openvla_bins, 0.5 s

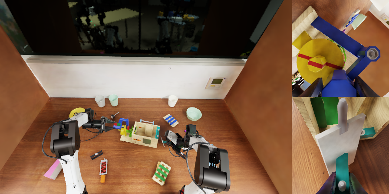R 140 301 859, -65 26 71, 37 -71 60, 12. L -212 192 889, 93 13 34, 15 -99 -4, 34. Camera 886, 3 -69 -73

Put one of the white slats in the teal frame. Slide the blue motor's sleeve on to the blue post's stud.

128 128 128 128 128 128 1 124 125 132 134 126 128 170
